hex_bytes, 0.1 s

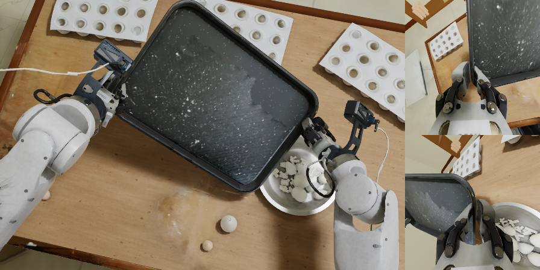R 240 960 372, -27 47 84, 70 70 -17, 7. L -171 837 406, 30 64 71, 80 23 -55, 7. Camera 1111, 0 94 33, 100 0 0

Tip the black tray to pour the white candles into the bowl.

7A17D28407B37A37F1FFF7687AC8207CE7AC7A4FFF
